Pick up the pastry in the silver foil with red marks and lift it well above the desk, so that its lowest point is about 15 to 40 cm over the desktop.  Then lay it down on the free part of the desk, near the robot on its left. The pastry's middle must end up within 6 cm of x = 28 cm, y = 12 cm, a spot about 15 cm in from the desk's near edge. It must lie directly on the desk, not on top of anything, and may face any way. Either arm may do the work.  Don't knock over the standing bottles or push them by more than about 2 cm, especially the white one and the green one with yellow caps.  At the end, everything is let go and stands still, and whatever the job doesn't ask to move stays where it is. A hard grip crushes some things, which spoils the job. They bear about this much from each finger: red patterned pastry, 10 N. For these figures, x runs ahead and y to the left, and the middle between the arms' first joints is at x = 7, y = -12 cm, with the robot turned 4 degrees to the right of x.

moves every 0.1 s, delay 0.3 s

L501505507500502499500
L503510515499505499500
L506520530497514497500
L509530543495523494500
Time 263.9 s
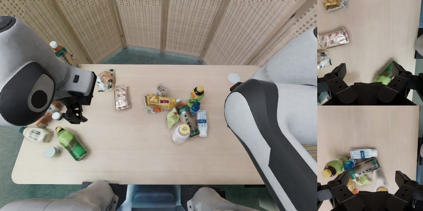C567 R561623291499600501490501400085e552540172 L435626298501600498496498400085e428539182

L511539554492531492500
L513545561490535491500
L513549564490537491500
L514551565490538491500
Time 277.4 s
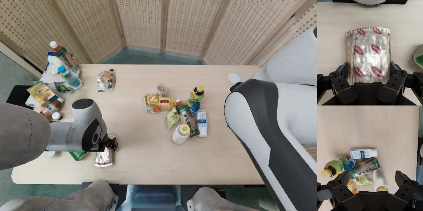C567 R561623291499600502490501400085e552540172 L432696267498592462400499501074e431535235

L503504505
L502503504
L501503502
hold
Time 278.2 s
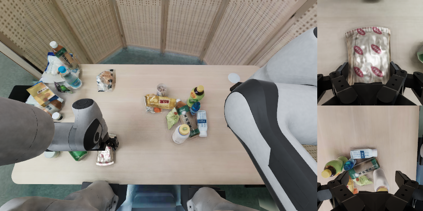C567 R561623291499600502490501400085e552540172 L433697268500593463400500500074e431535238

hold
L500499500500500500511
L500499500500500500511
L500499500500500500508
hold
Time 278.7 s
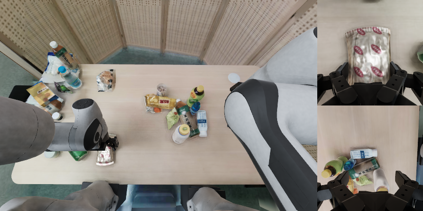C567 R561623291499600502490501400085e552540172 L433697268500593463400500500076e431535238

hold
hold
hold
hold
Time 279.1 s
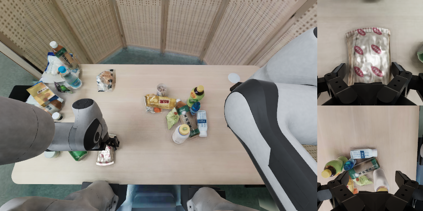C567 R561623291499600502490501400085e552540172 L433697268500593463400500500085e431535238

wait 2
L500491500
L500484500
L500469503
L500457507
L499444514
L497436518
L495440518
L494447515
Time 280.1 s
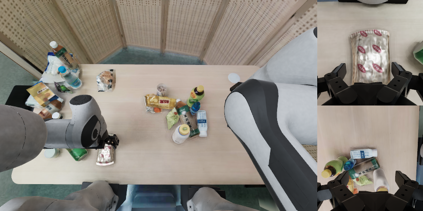C567 R561623291499600502490501400085e552540172 L434691270501592462400501500085e430534230

L493465507500498503500
L492481501499498504500
L491492497499498504500
L491497495498498504500
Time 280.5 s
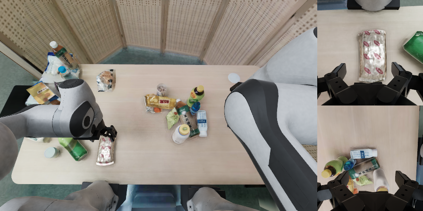C567 R561623291499600502490501400085e552540172 L435676276502593463400503501085e428532216

L491498495498499504500
L491498495498499504500
L493498497499499503500
L495498499
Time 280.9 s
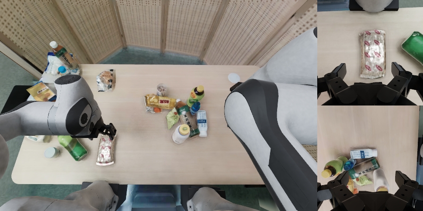C567 R561623291499600502490501400085e552540172 L435672277503593464400503501085e427532212

L498498500
hold
hold
hold
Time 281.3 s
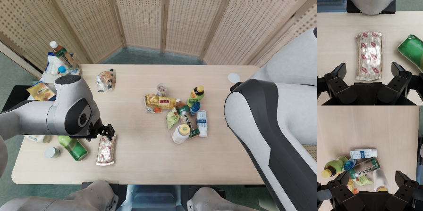C567 R561623291499600502490501400085e552540172 L433671276500593462400500500085e427532211

hold
hold
hold
hold
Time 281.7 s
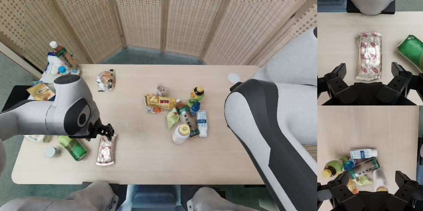C567 R561623291499600502490501400085e552540172 L433671276500593463400500500085e427532211

hold
hold
hold
hold
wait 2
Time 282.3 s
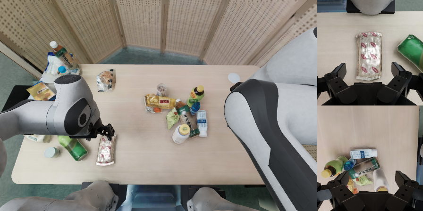C567 R561623291499600502490501400085e552540172 L433671276500593463400500500085e427532211

hold
hold
hold
hold
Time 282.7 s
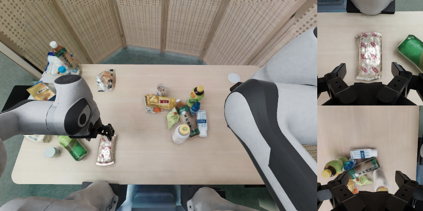C567 R561623291499600502490501400085e552540172 L433671276500593463400500500085e427532211

done
